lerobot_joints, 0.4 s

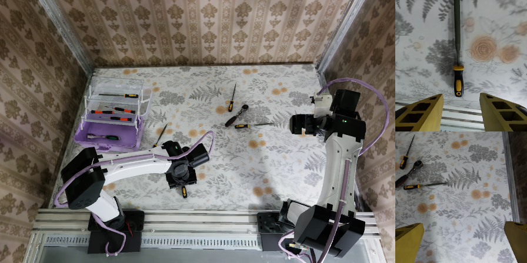R joints -22 66 66 -57 -11 -17, 281 -370 226, 57 -1 -82, 0 -100 1, 93. L joints -65 93 60 -57 0 -74, 129 62 63, 0 0 -100, 22 -98 0, 39. Camera -150 -38 954, 48 5 -87, 2 -100 -5
{"right_j1.pos": -22.1, "right_j2.pos": 65.9, "right_j3.pos": 66.1, "right_j4.pos": -57.0, "right_j5.pos": -11.5, "right_j6.pos": -17.2, "right_grip.pos": 100, "left_j1.pos": -65.3, "left_j2.pos": 93.1, "left_j3.pos": 60.1, "left_j4.pos": -56.5, "left_j5.pos": -0.4, "left_j6.pos": -74.3, "left_grip.pos": 42}

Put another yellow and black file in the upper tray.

{"right_j1.pos": -22.1, "right_j2.pos": 65.9, "right_j3.pos": 66.1, "right_j4.pos": -57.0, "right_j5.pos": -11.5, "right_j6.pos": -17.2, "right_grip.pos": 100, "left_j1.pos": -65.9, "left_j2.pos": 96.4, "left_j3.pos": 53.6, "left_j4.pos": -47.2, "left_j5.pos": -0.4, "left_j6.pos": -74.9, "left_grip.pos": 43}
